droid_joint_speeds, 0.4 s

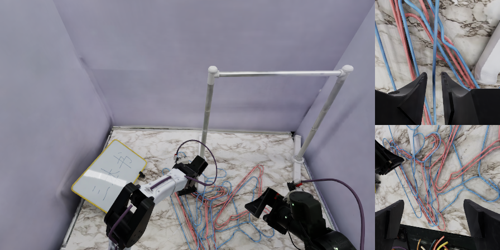R joints 20 44 45 -41 -3 47, 216 -188 195, 70 31 -64, -18 -79 -58, 90. L joints -37 116 85 -44 -20 -52, 354 81 41, 40 14 -91, 29 -96 -1, 24. Camera -47 62 896, 69 1 -72, 3 -100 1

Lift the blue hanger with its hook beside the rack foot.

[0.11, 0.01, -0.03, 0.12, 0.12, -0.22, 0.30, 0.00, 0.00, 0.00, 0.00, -0.01, 0.00, 1.00]
